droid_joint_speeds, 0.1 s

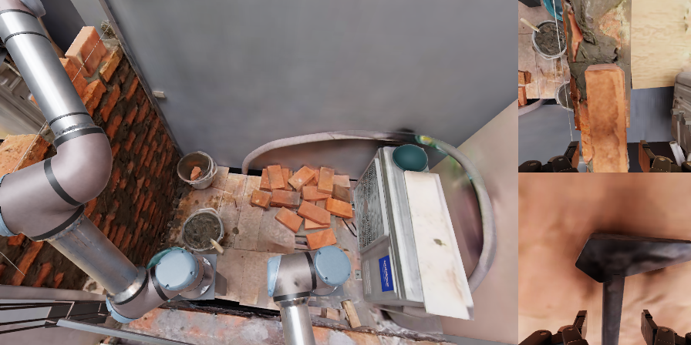R joints 97 -181 -82 -4 63 86, -608 -57 152, -9 45 -89, -98 -18 1, 59. L joints 119 -63 32 -72 -97 38, 556 660 1119, 25 -1 -97, 17 99 3, 66. Camera -108 -19 1615, 49 0 -87, -2 -100 -1

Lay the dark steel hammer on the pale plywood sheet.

[0.00, 0.10, -0.09, -0.01, 0.00, 0.00, 0.00, 0.00, 0.00, 0.00, 0.00, 0.00, 0.00, 0.25]
